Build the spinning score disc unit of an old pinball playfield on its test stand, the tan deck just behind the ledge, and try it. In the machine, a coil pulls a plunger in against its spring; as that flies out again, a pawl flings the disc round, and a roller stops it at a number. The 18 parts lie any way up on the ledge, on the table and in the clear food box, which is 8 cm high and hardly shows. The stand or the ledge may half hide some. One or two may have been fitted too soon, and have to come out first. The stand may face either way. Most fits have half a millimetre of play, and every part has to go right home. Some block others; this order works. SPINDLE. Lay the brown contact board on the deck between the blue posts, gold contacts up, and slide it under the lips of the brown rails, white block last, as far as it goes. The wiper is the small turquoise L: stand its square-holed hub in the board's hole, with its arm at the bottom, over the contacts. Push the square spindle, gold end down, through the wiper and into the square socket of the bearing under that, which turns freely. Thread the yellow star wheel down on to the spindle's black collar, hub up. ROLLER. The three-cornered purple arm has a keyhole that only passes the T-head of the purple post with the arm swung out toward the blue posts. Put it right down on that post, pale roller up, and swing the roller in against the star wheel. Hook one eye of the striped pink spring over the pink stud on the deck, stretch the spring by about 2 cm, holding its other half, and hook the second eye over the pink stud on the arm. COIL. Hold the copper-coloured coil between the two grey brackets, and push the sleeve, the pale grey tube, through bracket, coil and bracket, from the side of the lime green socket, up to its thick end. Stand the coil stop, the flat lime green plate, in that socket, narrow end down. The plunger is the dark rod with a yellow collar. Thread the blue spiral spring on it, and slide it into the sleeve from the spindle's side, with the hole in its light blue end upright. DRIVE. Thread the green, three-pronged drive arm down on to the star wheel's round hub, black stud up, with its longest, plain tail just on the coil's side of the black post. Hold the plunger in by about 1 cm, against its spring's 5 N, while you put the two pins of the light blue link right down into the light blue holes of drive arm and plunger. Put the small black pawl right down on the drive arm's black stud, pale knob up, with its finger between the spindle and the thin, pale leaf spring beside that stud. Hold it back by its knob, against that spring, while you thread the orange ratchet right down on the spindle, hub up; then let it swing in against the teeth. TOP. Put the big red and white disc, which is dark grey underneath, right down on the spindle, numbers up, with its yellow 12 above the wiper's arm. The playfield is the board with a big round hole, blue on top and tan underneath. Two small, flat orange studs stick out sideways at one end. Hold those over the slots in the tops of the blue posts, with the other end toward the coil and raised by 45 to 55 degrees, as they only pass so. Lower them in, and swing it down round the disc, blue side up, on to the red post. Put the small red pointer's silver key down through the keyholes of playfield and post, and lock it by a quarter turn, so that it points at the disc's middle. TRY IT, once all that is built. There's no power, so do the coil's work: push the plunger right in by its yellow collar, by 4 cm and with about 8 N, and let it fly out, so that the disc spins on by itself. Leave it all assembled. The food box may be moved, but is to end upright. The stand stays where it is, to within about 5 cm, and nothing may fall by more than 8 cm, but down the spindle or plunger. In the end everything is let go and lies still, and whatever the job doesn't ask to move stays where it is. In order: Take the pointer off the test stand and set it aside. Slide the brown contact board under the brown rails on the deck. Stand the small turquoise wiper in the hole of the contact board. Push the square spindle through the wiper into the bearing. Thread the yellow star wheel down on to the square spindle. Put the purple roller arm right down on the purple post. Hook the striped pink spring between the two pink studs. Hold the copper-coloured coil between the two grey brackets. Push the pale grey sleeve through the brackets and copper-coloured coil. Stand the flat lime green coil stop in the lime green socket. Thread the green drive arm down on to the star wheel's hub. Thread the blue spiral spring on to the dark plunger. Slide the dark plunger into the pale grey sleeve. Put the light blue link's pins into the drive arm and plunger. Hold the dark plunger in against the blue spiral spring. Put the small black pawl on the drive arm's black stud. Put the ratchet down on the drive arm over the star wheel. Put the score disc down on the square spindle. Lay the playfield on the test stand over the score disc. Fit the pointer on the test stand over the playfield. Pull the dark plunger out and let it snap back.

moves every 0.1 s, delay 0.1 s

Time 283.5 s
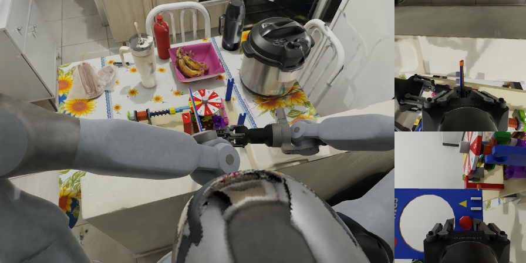C558 R512682358401515506515599503038e636606315 L510679344504586551404517479008e437560290

R525497499 L499499501e491508507
R531495499 Le490510509
R534494499
R534495497504502496500 L502495502505501496493
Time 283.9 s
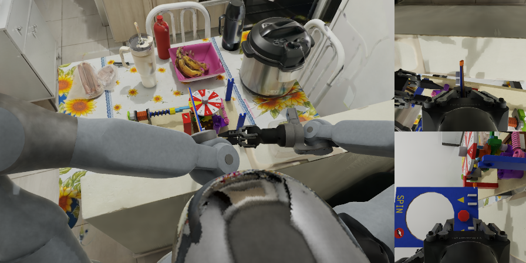C558 R523680357401515505515599502038e642606305 L510679345504586551404517479008e434561291

R533497495507503492500 L502490503510501492493
R539494488510502489500e494449470 L502483505514501488494
R548494484512502485500e474418481 L504479508517502485493
R556498483513502481500 L509476517517503484494e471515502
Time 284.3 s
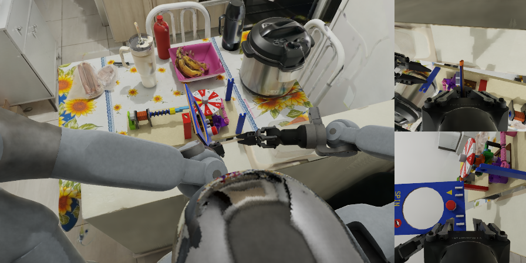C558 R539679355405529512531594515038e643595291 L513671349518571568408537486008e429562289

R555499482512501481500 L512479521516504483493
R547499485509501484500 L518482532512504482493
R539498488508501487500 L519484541511503483493
R526499491505500491500 L522489548506503487494e533487502
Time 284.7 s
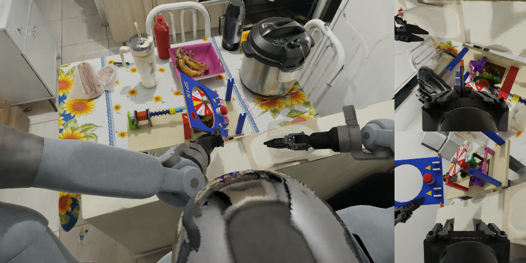C558 R559679349414547519551581528038e633573282 L521663361538551577420560500008e427562288

R517499494503500494500 L523491553501504490493e509509518
R507499496502500497500 L523501555491502493493
R502500498 L524508552485501496493
L518509541485500499493
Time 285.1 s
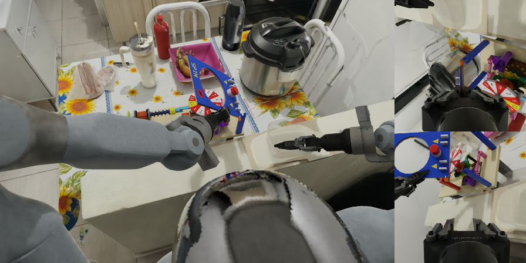C558 R563678348416551520555578531038e629569279 L529663377547552571426567499008e433562292

L512510529486500502493e496523524
L506509515489500502493e490523520
L504504510493499501493
L501502505497499501493
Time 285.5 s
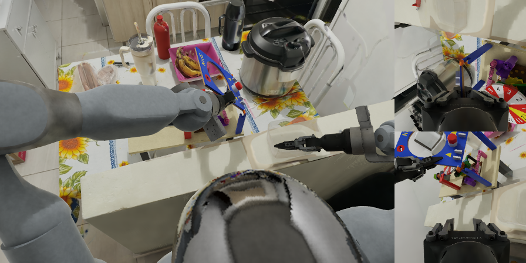C558 R563679348416551520555578531038e629568279 L533667387546566560425565487008e433568299

L501502501e496508506
L500504499e494508505
L499503500
L499503500
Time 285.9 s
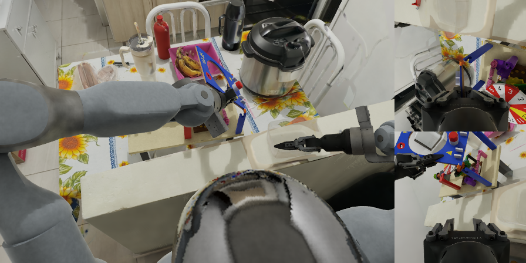C558 R563679348416551520555578531038e629568279 L533667388545566560425564486008e433570300

L499502500
hold
hold
hold
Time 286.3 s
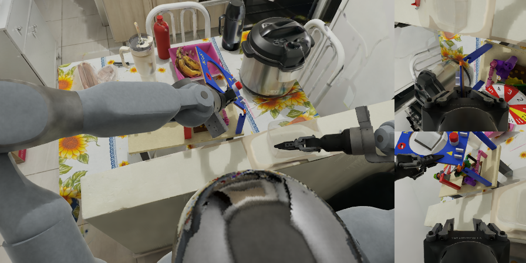C558 R563679348416551520555578531038e629569279 L533668388545566560425564486008e432570301

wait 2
L499502501498500499493
L499503502496500499493
L499503502497500500493
L500502502498500500493e490513507
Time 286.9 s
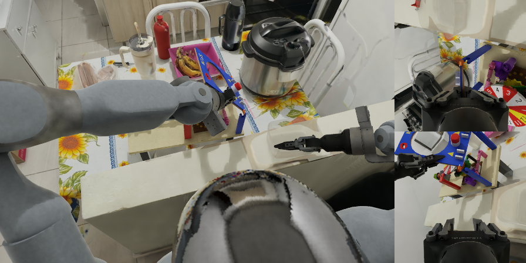C558 R563679348416551520555578531038e629569279 L533668388546568558425564484008e431572302

L501504500497500499493e488516509
L501503500
L501502500
L501504499
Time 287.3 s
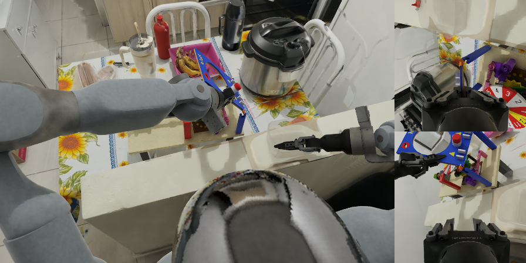C558 R563679348416551520555578531038e629569279 L533670389546569556426564482008e428576304

L500504499e493511505
L500503501e492513506
L500503502
L500503502501500500493
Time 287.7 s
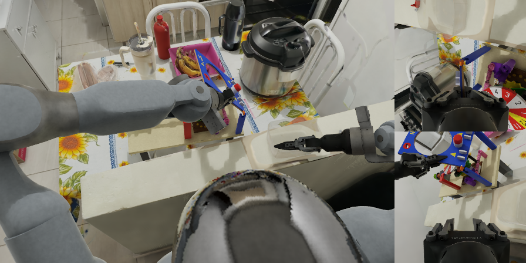C558 R563679348416551520555578531038e629569279 L533671389546569556426564482008e427579305

L500504501502500501493
L500505500503500501493
L500505500503500501493e495510505
L499504500e493512505
